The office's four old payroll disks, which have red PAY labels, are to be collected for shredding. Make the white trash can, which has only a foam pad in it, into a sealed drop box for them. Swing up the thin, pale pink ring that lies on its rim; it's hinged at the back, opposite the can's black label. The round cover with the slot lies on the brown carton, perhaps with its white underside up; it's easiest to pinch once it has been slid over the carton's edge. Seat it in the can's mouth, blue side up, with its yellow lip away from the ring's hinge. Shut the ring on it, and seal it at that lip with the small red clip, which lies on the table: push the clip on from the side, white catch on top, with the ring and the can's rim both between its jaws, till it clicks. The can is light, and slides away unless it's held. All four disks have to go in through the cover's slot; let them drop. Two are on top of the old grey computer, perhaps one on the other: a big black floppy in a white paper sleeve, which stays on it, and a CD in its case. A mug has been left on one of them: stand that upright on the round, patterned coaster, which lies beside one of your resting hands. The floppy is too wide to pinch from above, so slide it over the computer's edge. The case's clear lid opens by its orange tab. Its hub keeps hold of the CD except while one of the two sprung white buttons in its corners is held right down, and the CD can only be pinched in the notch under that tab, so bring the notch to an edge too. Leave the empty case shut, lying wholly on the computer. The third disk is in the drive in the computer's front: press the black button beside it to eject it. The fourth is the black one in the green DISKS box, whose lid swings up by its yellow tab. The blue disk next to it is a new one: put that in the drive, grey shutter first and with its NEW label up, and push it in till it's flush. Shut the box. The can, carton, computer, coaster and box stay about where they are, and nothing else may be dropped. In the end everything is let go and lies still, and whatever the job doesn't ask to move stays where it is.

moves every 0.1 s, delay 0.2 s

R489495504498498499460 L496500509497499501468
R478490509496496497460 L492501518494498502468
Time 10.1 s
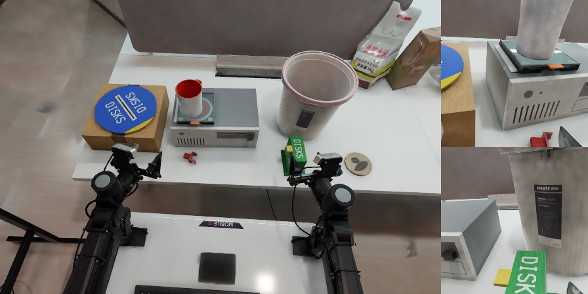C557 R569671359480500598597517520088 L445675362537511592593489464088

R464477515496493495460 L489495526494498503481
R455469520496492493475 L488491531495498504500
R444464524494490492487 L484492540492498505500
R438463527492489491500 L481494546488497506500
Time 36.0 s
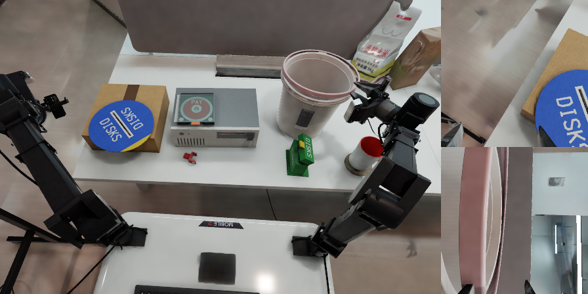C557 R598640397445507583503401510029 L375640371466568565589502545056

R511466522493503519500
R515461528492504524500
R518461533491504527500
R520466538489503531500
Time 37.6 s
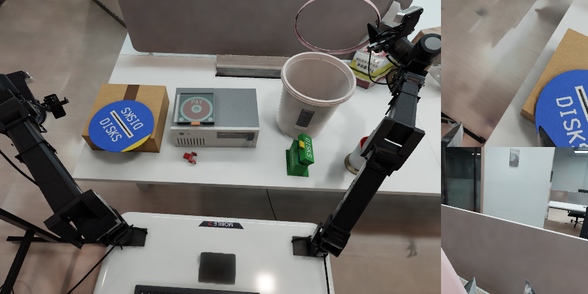C557 R619612442454481587589498546029 L375640371466568565589502545056

R506496501501503501500
R506496501501503501500
R506496500501503500500
R505497500501503500500
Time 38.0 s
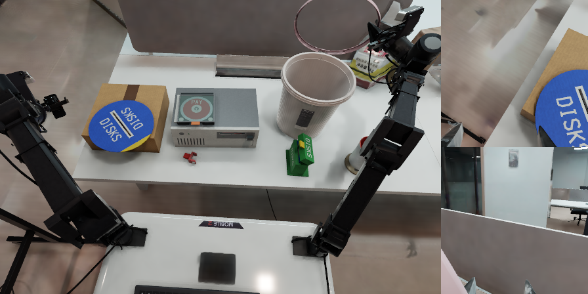C557 R619612443454481587588502547029 L375640371466568565589502545056

R504498500
R503498499
R502498499
hold
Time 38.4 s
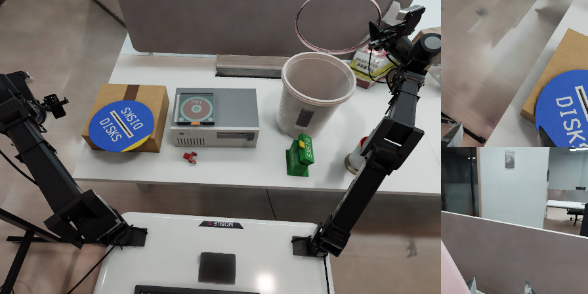C557 R620612443456480588589502545029 L375640371466568565589502545056

hold
hold
hold
R501499506498499506500
R503499512496498513500
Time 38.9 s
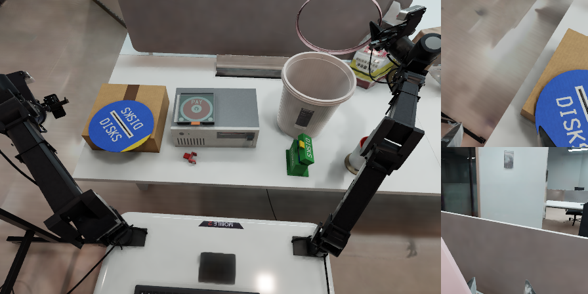C557 R621612443457480588590502544029 L375640371466568565589502545056

R503502504496499512500
R502506493496499509500
R504506476499498503500
R505503463
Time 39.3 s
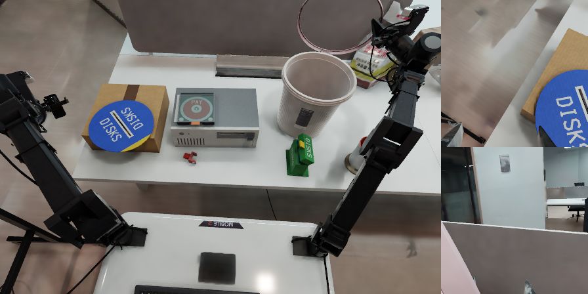C557 R623612445460479589589514543029 L375640371466568565589502545056

R481498459504498493500
R454494461507497488500
R430489462510496483500
R424489461511497481500
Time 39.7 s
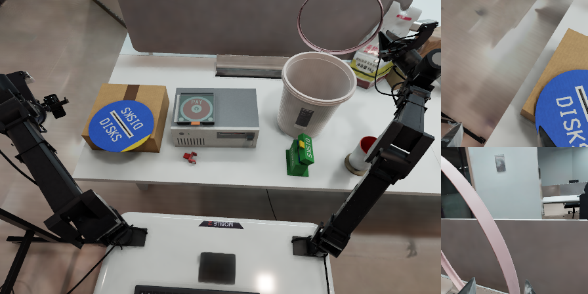C557 R623614432462479590590514541029 L375640371466568565589502545056

R425494462511498481500
R425499464510499481500
R426509467509499482500
R425516470509500482500
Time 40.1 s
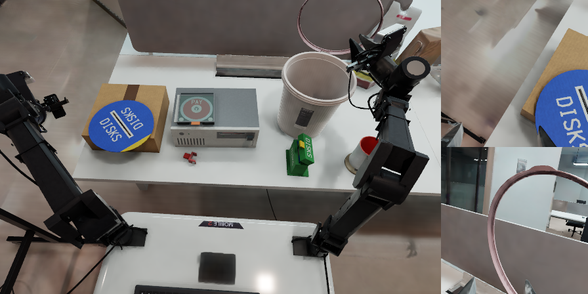C557 R593608416454477586589487544029 L375640371466568565589502545056

R426525474509500482500
R428530477509500481500
R429536480509500482500
R430539481510500482500
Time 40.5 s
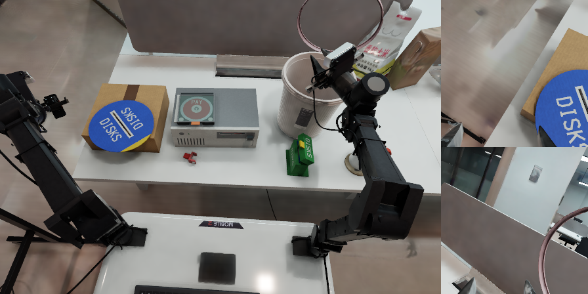C557 R563614404448478583583463542029 L375640371466568565589502545056

R430540481510500482500
R430537480511500483500
R430536480512500483500
R430538481511500483500
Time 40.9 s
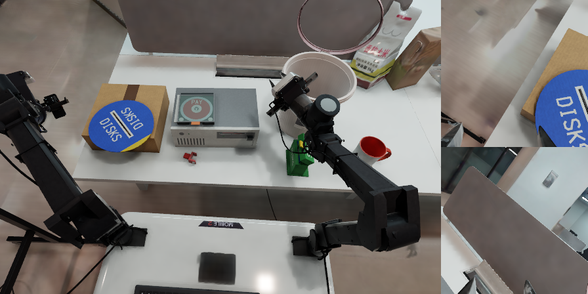C557 R535629397444483581571441537029 L375640371466568565589502545056

R430537481511500483500
R429536479511500484500
R429537478511500484500
R429535478511500484500
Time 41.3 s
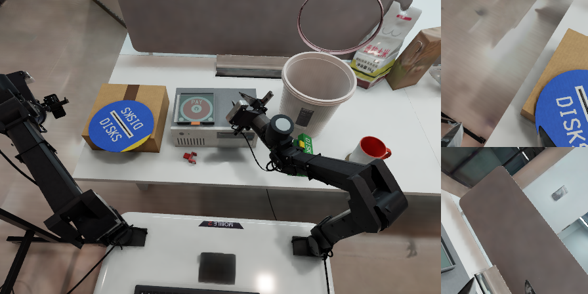C557 R510643391440486579558424531029 L375640371466568565589502545056

R430533478512500485500
R429534478512499485500
R429535477511499484500
R429535477510499484500
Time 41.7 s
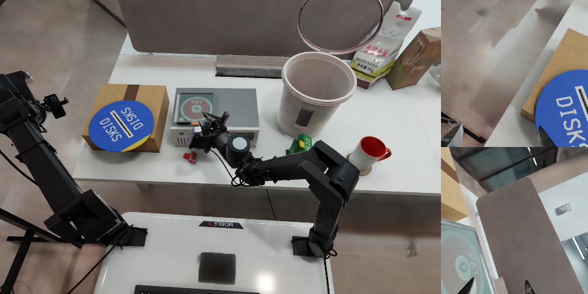C557 R479661382438492578536409519029 L375640371466568565589502545056

R429535476510499484500
R430538476510499484500
R438536478508498485500
R446532479507498486500
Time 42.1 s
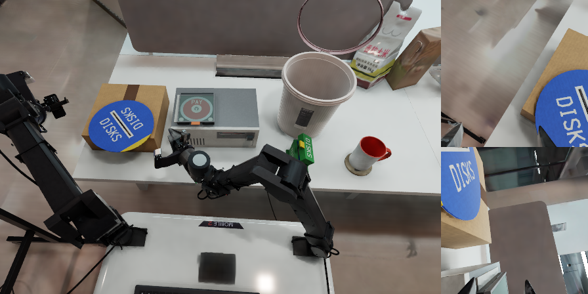C557 R451675376437495577517402507029 L375640371466568565589502545056

R460523484505498490500
R470518487504498492500
R483511491502498496500
R492507493501498498500
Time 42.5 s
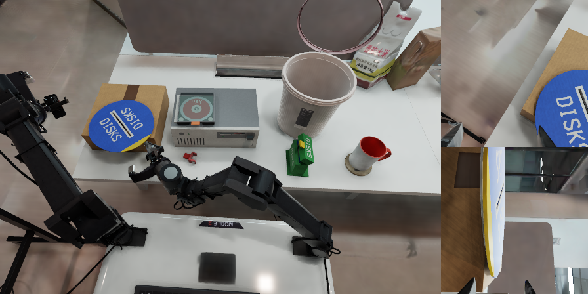C557 R433685371436499577501400500029 L375640371466568565589502545056

R495504494
R495503494
R495504493500497500500
R495504493500497500500
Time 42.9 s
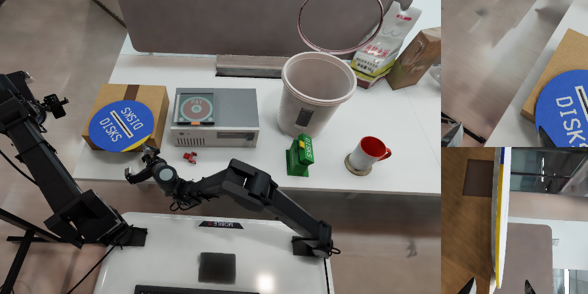C557 R431687371437500578498400498029 L375640371466568565589502545056

R495503494
R497500496
R498499498
hold
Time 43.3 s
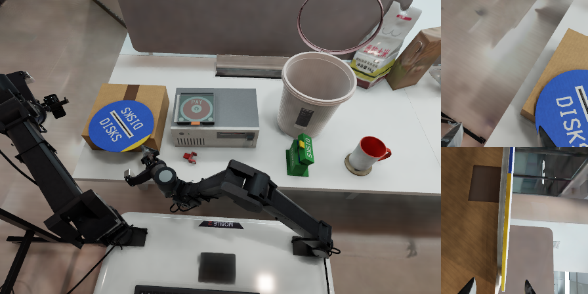C557 R430688369436500577498400498029 L375640371466568565589502545056

hold
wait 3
R494499506
R489499512
R487501515
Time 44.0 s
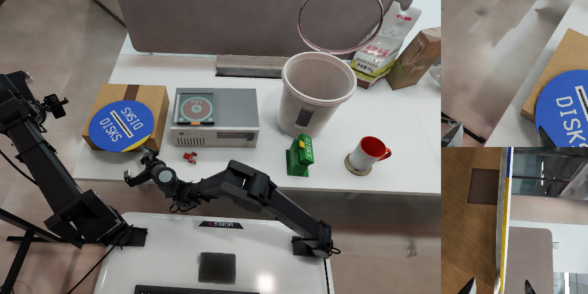C557 R430688369435500576498400498029 L375640371466568565589502545056

R489503517
R494504512499500498471
R498504505499500499471
R501503502499500499484
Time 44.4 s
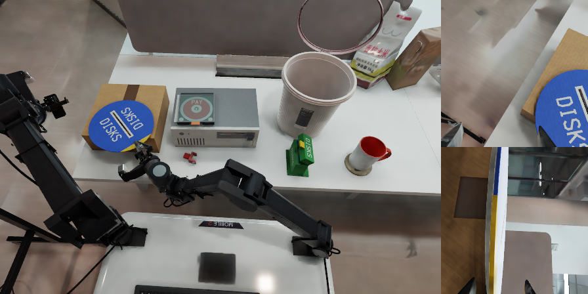C557 R425687374435499576499400497023 L375640371466568565589502545056

hold
hold
hold
hold
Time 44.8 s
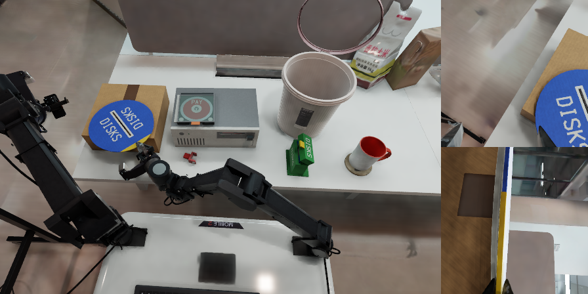C557 R425688375435500576498400498003 L375640371466568565589502545056

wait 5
R500490500
R500479500
R505469501
R509462501501502502498
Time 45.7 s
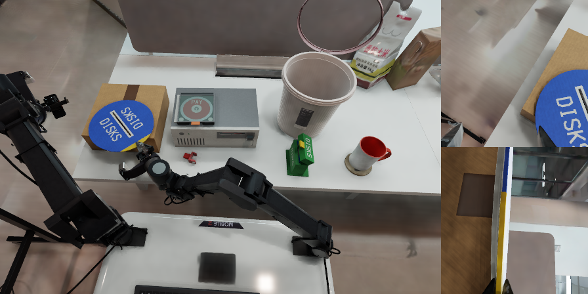C557 R425687375435501576497400499003 L375640371466568565589502545056

R528463503501505503498
R547468505501508502498
R563467508501511503498
R570461510502513504498
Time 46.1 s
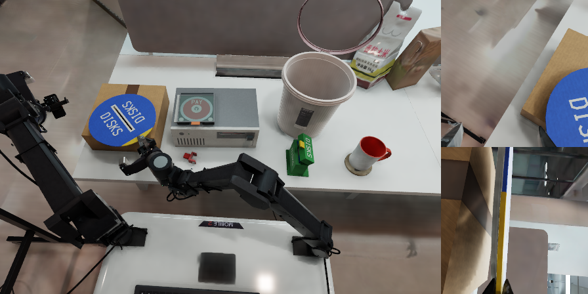C557 R431677374436503577495400500003 L375640371466568565589502545056

R573458510502513505498
R572460508502512504498
R571463507502512503498
R571465507501512502498
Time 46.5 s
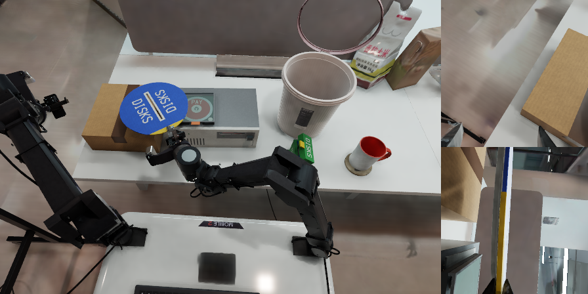C557 R459664377448503586495400500003 L375640371466568565589502545056

R572467508501512501498
R572468508501512501498
R572470508501513501498
R572472508500512500498
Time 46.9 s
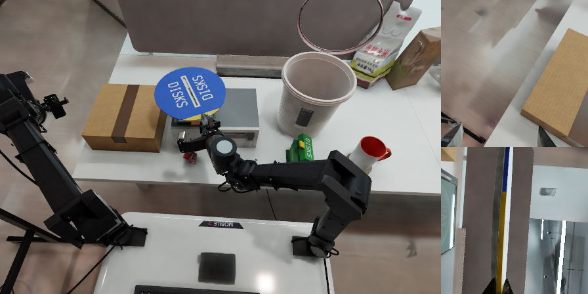C557 R484652379460501592497400500003 L375640371466568565589502545056

R573477512500513500498
R573481514500514500498
R572487516500516499498
R572489518500519499498
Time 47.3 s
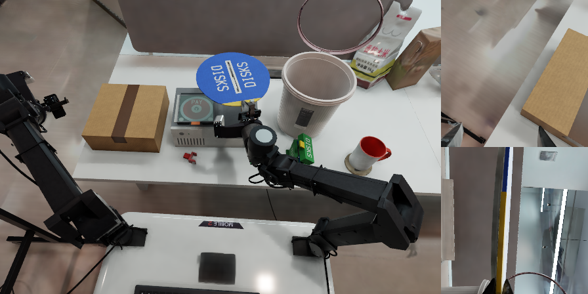C557 R518640383479500598498400500003 L375640371466568565589502545056

R573493521500520500498
R573495522501521500498
R568496521501519500498
R563496520501517500498
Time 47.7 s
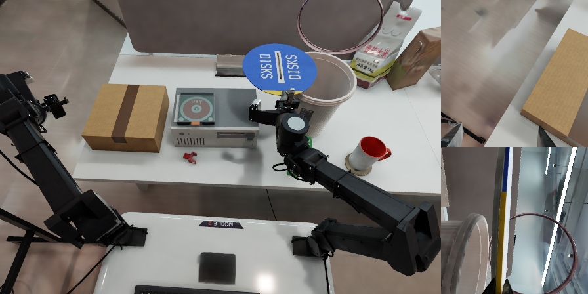C557 R549636390505501600498400501003 L375640371466568565589502545056

R547501517501513500498
R533507514501509501498
R515512509501504501498
R504516504500501502498
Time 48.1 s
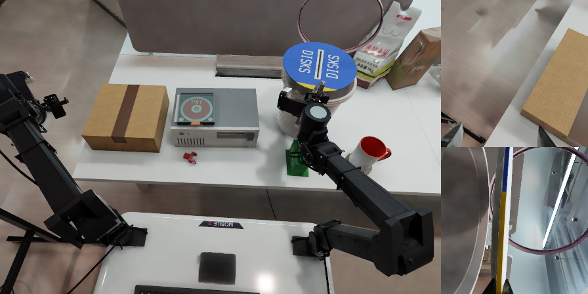C557 R573638396527502596497400503003 L375640371466568565589502545056

R499509502
R500500502
R500494503503500501498
R500495503503500500498
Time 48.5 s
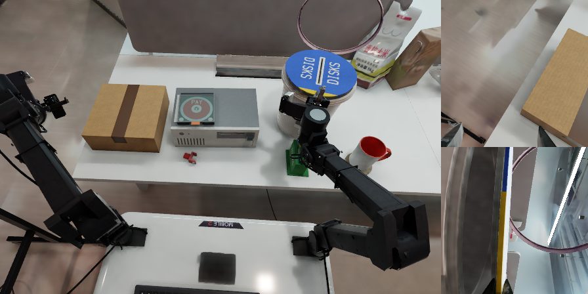C557 R575644397529505596498400506003 L375640371466568565589502545056

R500495502
R500495502
R500497502
R500498501
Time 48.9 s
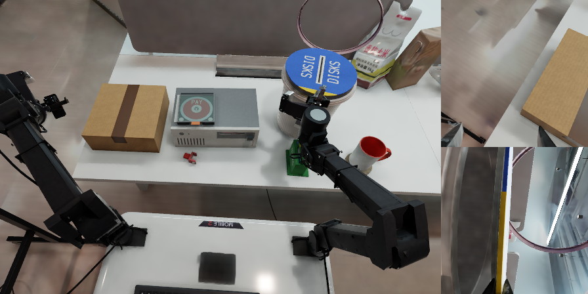C557 R575644398529504596499400504003 L375640371466568565589502545056

hold
hold
hold
hold
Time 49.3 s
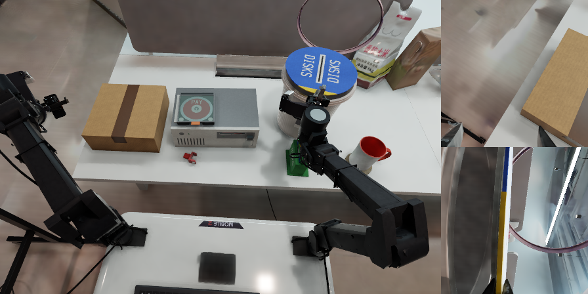C557 R575643398529503596498400504003 L375640371466568565589502545056

hold
R500505500501502500498
R499510500501504501498
R500513499501505500498
R499513499500503500498
R500510499
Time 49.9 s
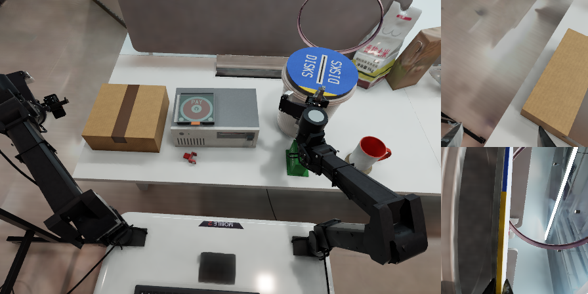C557 R575645398532502595499400502003 L375640371466568565589502545056

R499509499
R499506499
R499504500
R500502500500500500514
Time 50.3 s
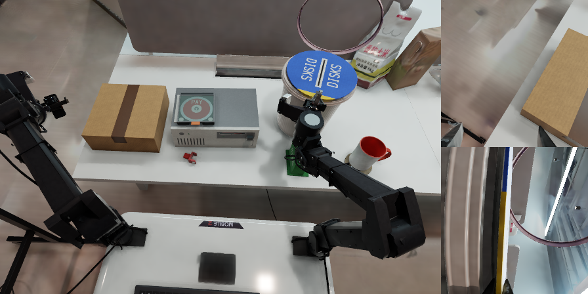C557 R576648398534501594499400502003 L375640371466568565589502545056

R500500500500500500507
hold
R499503499
R498504496
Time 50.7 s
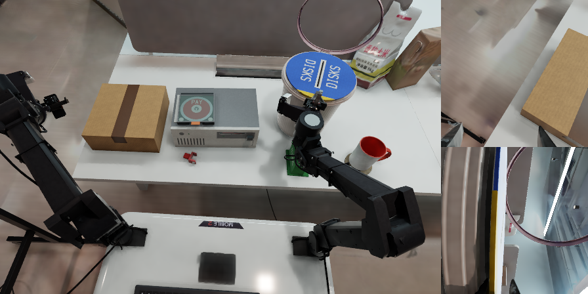C557 R575647398534500594499400500010 L375640371466568565589502545056

R497505492
R494505485
R493505480
R493505479
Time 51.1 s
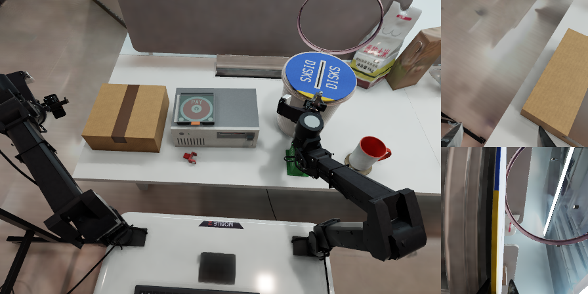C557 R575647396534500594499400500009 L375640371466568565589502545056

R494507479497501499500
R496508487496501499500
R499508495496501499500
R500508499497500499500
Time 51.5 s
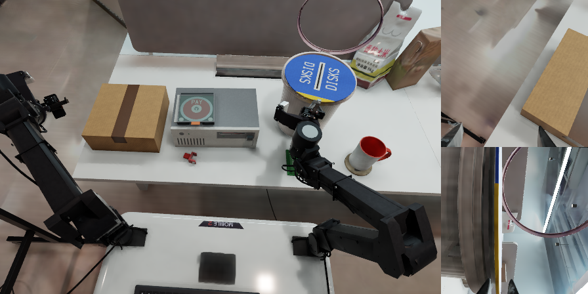C557 R572646389534499594500400499009 L375640371466568565589502545056

R500507499
R500506500
R500506500
R500505500
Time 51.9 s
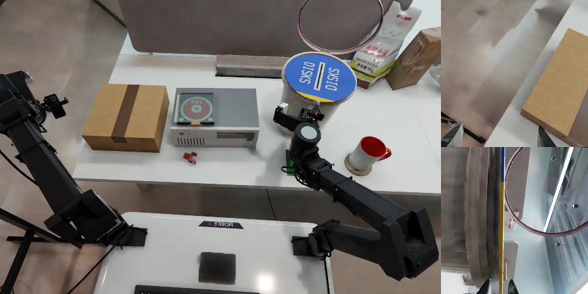C557 R571647388534500594499400500009 L375640371466568565589502545056

R500504500
R500502500
hold
hold
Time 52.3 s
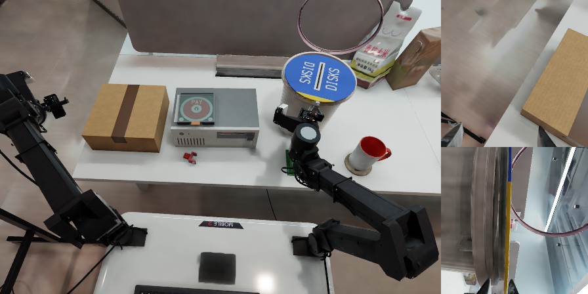C557 R572648388534501594499400501009 L375640371466568565589502545056

hold
R500499500500500500491
R500498501500500500491
R500498501
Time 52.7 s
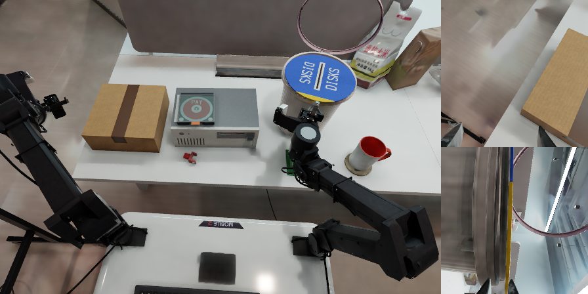C557 R572648388534501594499400501005 L375640371466568565589502545056

R500497501
R501497505
R502497509
R502498510
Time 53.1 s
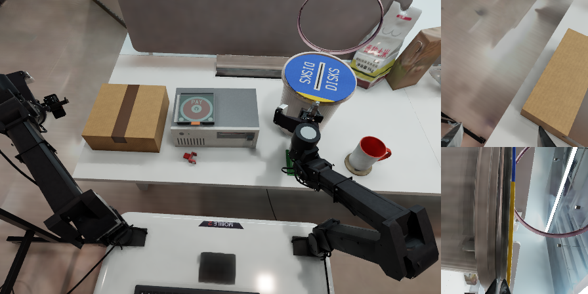C557 R572648388534501594499400502000 L375640371466568565589502545056

R502497510
R502496509
R502496509
R502496509
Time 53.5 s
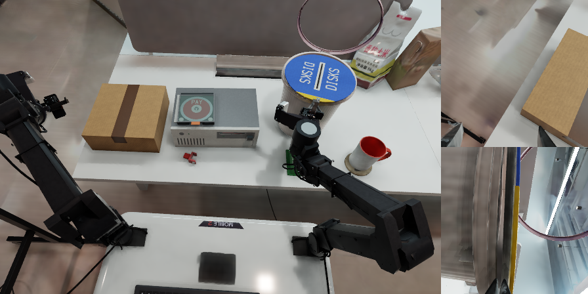C557 R573649392534502594498400503000 L375640371466568565589502545056

R502497509
R501496505
R500496502
R497495493
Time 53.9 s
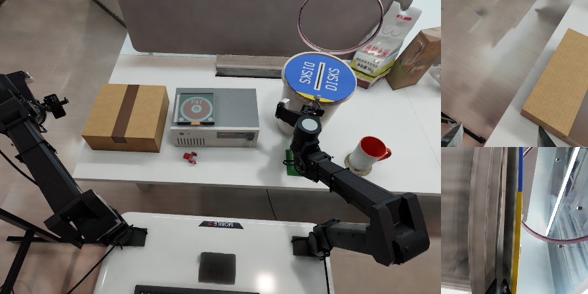C557 R574649395534502594499400503000 L375640371466568565589502545056

R494496486
R494498481
R495500481
R497500488
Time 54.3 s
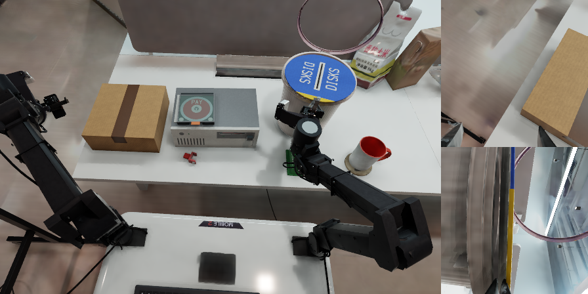C557 R573648392533501594499400501000 L375640371466568565589502545056

R499500496
hold
hold
hold
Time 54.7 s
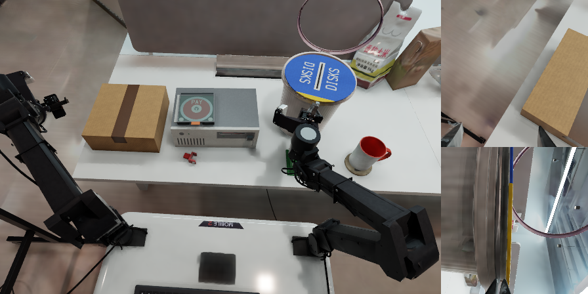C557 R571648388533501594500400501000 L375640371466568565589502545056

R502497503
R503494507
R503494510
R502496511
R502499510
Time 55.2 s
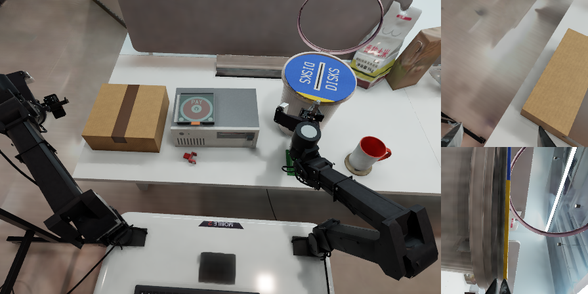C557 R572648389534501594499400502000 L375640371466568565589502545056

R502498509
R501497508
R502496508
R502496506
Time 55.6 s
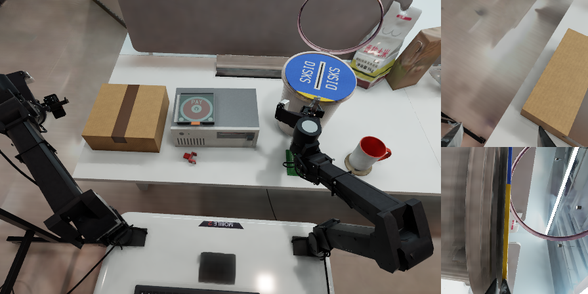C557 R573648392534502594499400503000 L375640371466568565589502545056

R501497503
R500497502
R500496501
R500497501
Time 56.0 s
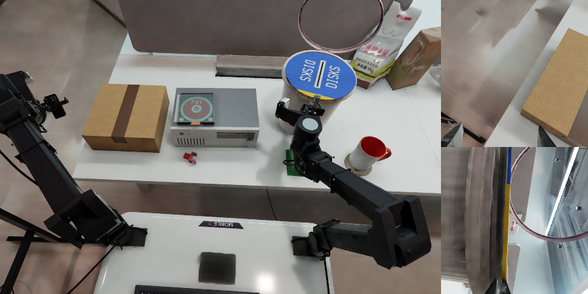C557 R574648394534502594499400503000 L375640371466568565589502545056

R500497501
R500497501
R500497501
R500498501
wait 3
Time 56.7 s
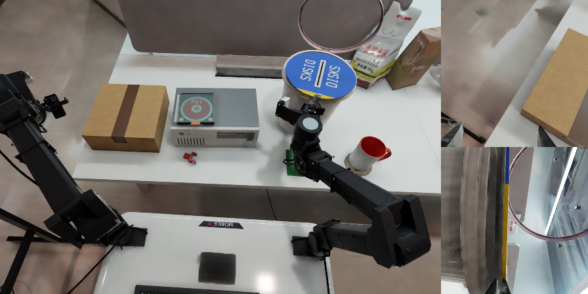C557 R574647394534501594499400502000 L375640371466568565589502545056

R500501499
R499502497
R498503495
R498504494
R499503495
R499503497
